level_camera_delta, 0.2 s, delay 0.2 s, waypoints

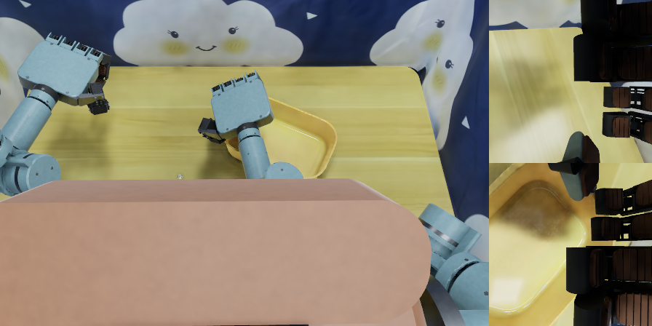R -13 760 489, 18 98 9, -17 12 -98, 8, tips -69 -81 99, -69 -100 105, -45 -105 99, -14 -82 62, 5 -92 52. L -292 679 497, -15 99 2, -10 -4 99, 21, tips -72 82 101, -70 109 105, -48 122 106, -12 82 60, 8 91 52. Camera 846, 1 90 44, 100 -1 0

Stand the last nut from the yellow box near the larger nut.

R494499502500498500499t500501501m500500500r500500500l500500501 L500500499500501499501t501501499i501499499m500499500r500501501l500500501
